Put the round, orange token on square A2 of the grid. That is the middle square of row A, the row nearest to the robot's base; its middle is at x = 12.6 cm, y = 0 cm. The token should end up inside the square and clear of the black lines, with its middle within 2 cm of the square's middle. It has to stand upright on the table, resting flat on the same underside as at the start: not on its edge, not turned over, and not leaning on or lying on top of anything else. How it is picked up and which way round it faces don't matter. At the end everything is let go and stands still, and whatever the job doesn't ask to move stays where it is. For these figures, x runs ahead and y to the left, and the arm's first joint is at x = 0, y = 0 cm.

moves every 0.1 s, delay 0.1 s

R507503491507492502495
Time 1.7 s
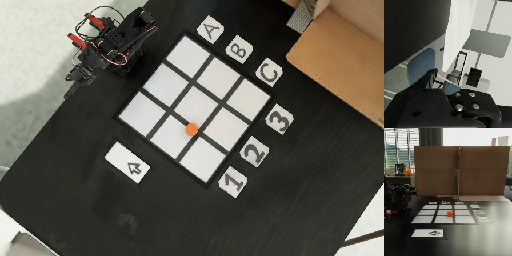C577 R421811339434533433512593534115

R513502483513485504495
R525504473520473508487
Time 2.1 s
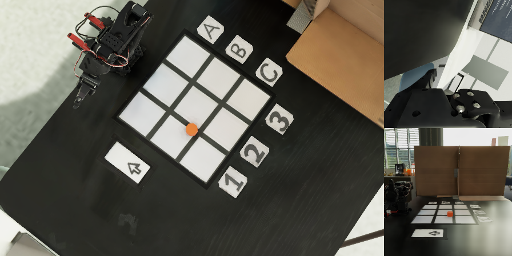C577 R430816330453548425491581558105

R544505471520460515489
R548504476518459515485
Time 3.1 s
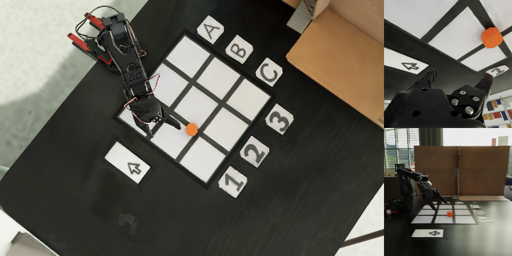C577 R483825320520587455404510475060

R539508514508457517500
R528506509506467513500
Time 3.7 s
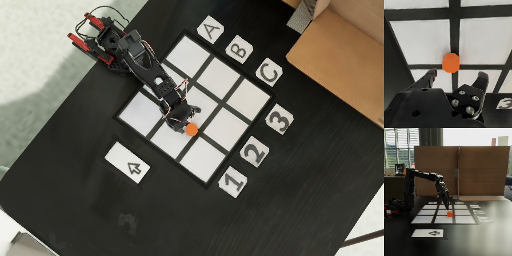C577 R498830326518596479436495423057

R500498498
R500498498
R500498498
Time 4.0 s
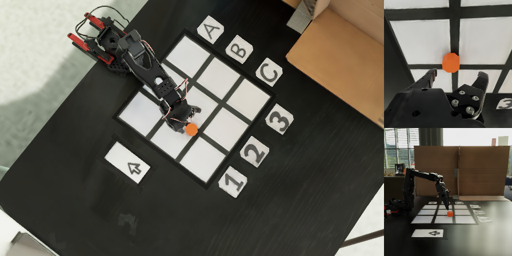C577 R498830326518596479436495423057

R500499498
hold
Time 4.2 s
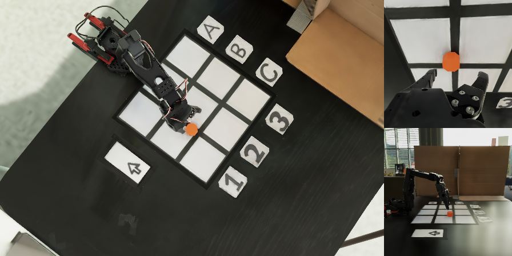C577 R499829326518596479436495423057

hold
hold
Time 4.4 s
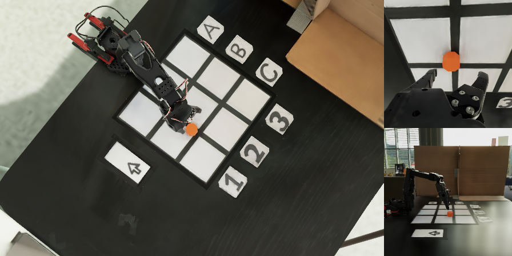C577 R499829326518596479436495423057

hold
R501508498502500502500
R502516497505500504500
R502518496506500504500
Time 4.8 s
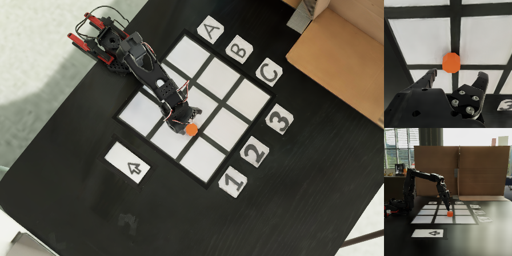C577 R499832325516597481436496423057

R503516496505500504500
R502511498503500502500
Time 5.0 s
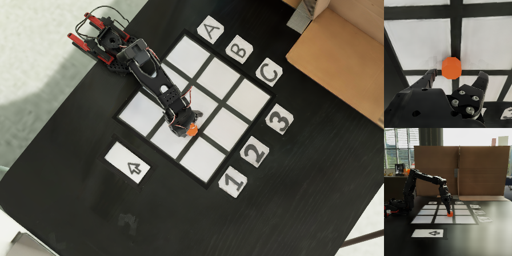C577 R500835324513598485437497423057

R501506498
R501504498
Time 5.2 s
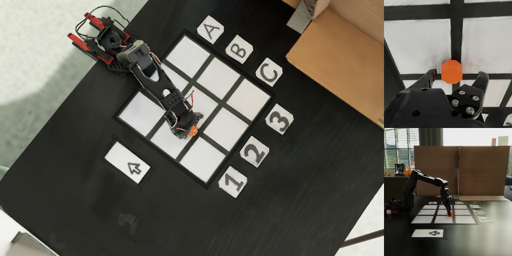C577 R500838324511599488437497423057

R501502498
R502500498499500499465
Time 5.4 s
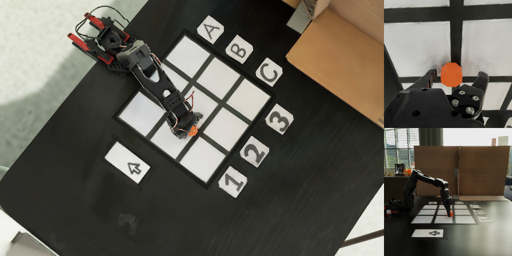C577 R499838325510599489437498423057

R501500498499500499465
R500500499499501499477
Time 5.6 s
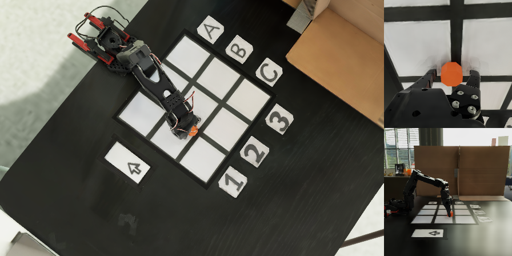C577 R500838324511599488437498423037

R500501500500501500493
R501500499499500499495
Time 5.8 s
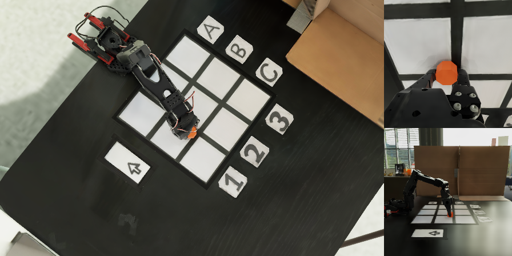C577 R500838324511599487437497422028

R500500500500500500495
R500500499500500500495
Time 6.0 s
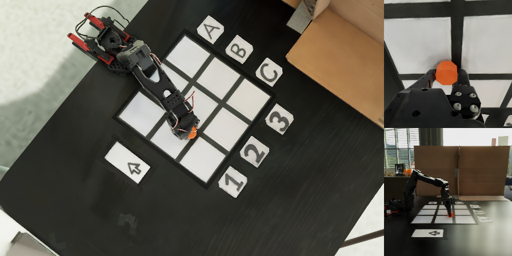C577 R500838324512598487437497422028

R500500500500500500505
hold
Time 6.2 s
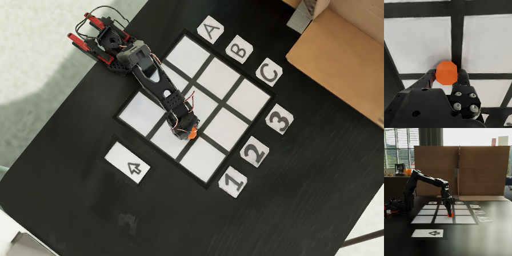C577 R500838324512598487437497422028

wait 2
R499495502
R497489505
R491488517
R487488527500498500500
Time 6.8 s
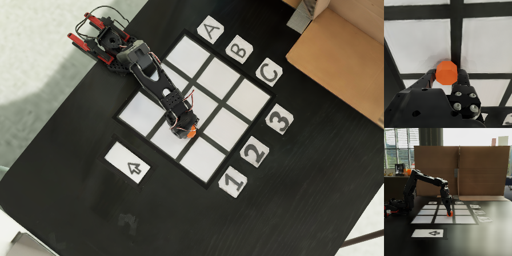C577 R499836326511599488437497422028

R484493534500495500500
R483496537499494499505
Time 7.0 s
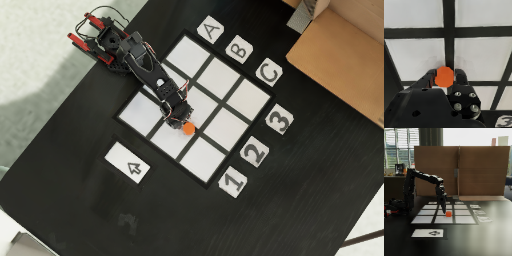C577 R495834332510599489438498421024

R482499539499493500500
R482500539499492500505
